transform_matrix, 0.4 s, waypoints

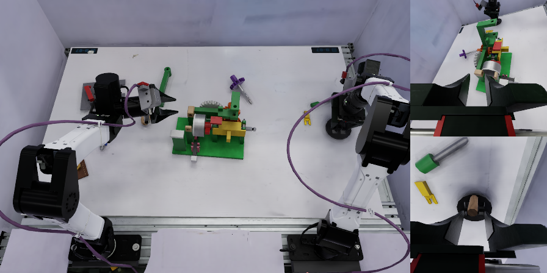R 398 -433 28, 25 -2 -97, -10 -99 -1, 49. L 371 114 193, 27 -95 -17, -92 -20 -32, 35. Camera -155 3 955, 48 2 -88, 0 -100 -2
right matrix: 0.963 -0.101 0.249 0.398 -0.099 -0.995 -0.018 -0.433 0.249 -0.007 -0.968 0.028; gripper: 0.049
left matrix: -0.272 -0.925 0.266 0.371 -0.246 -0.200 -0.948 0.114 0.930 -0.324 -0.173 0.193; gripper: 0.035

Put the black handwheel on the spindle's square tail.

right matrix: 0.962 -0.101 0.254 0.399 -0.097 -0.995 -0.026 -0.433 0.255 0.000 -0.967 0.028; gripper: 0.007
left matrix: -0.271 -0.925 0.265 0.371 -0.245 -0.200 -0.949 0.114 0.931 -0.322 -0.173 0.193
